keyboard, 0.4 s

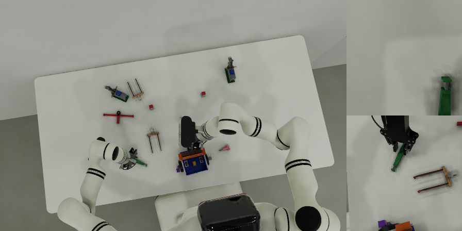R 54 1198 100, -31 95 -10, 1 11 99, 26. L -178 1358 32, 16 98 -8, 41 1 91, 22. Camera 1385, -1 99 16, 100 1 0

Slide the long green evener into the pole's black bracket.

L> d1 f10
